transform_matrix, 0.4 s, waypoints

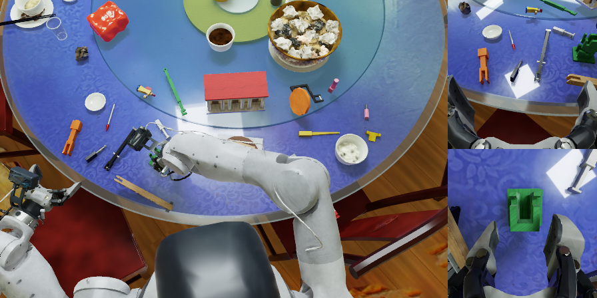R 435 191 80, 27 43 -86, 85 -53 0, 57. L 352 453 175, 90 -35 -27, -36 -93 0, 126. Camera 58 -22 1139, 36 1 -93, 1 -100 -1
right matrix: 0.459 0.847 0.267 0.435 0.732 -0.532 0.426 0.191 0.503 0.000 -0.864 0.080; gripper: 0.057
left matrix: 0.255 -0.363 0.896 0.352 -0.097 -0.932 -0.350 0.453 0.962 0.002 -0.273 0.175; gripper: 0.126

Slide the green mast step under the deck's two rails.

right matrix: 0.459 0.847 0.268 0.449 0.733 -0.531 0.424 0.207 0.502 0.002 -0.865 0.044; gripper: 0.058
